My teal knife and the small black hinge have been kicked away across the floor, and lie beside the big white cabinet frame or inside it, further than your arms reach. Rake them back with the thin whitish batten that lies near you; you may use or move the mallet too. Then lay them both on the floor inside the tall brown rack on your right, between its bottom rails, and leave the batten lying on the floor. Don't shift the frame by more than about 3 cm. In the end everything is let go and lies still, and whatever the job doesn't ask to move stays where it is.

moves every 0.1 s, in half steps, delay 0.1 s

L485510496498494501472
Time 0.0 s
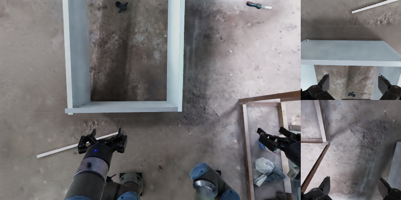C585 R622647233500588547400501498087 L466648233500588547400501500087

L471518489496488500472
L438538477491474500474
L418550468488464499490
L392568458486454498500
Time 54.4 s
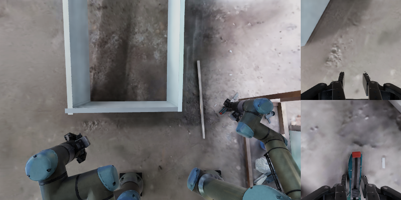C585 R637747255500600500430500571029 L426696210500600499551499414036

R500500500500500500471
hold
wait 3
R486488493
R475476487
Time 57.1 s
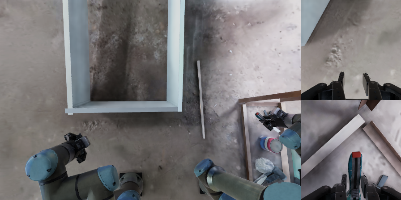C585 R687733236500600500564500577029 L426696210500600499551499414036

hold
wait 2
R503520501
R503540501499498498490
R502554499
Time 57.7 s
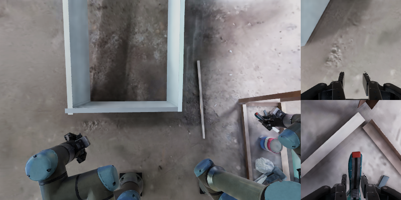C585 R688734236500600500565500576029 L426696210500600499551499414036

R499552498
R499540498
R499530498
R500514500
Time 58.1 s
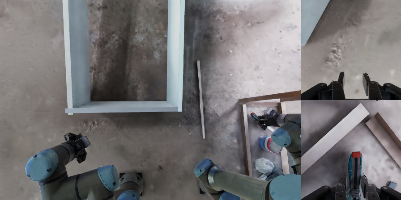C585 R688744236500600500564500577029 L426696210500600499551499414036

R500508500
hold
hold
hold
R500500500500500500517
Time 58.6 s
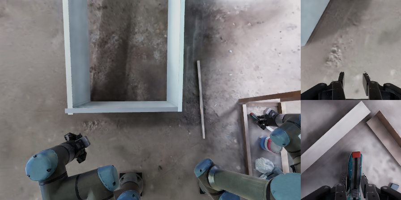C585 R688745236500600500564500577029 L426696210500600499551499414036

R500500500500500500517
R500498500500500500517
R500498500500500500512
R500480500
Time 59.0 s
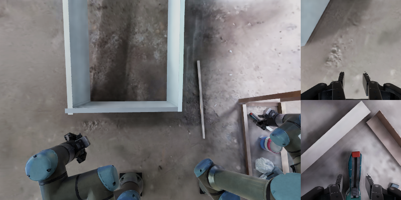C585 R688745236500600500564500577046 L426696210500600499551499414036

R500462500
R500426500
R500406500
R503392501
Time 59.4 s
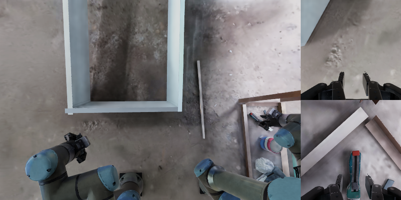C585 R688737236500600500564500577045 L426696210500600499551499414036

R501394502
R501416502
R500438500
R500472500
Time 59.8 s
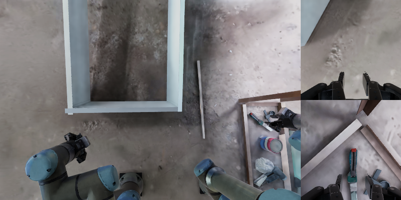C585 R688721236500600500564500577045 L426696210500600499551499414036

R500486500
hold
hold
hold
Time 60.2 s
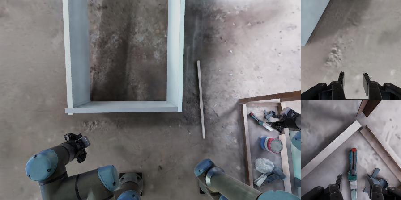C585 R688718236500600500564500577045 L426696210500600499551499414036

hold
hold
hold
hold
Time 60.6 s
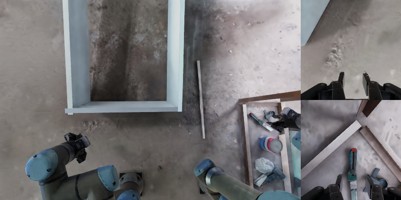C585 R688718236500600500564500577045 L426696210500600499551499414036

hold
hold
hold
hold
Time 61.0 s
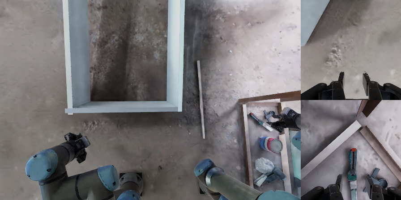C585 R688718236500600500564500577045 L426696210500600499551499414036

hold
hold
hold
hold
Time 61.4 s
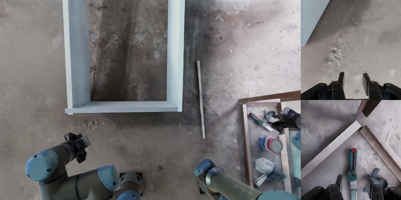C585 R688718236500600500564500577045 L426696210500600499551499414036

done
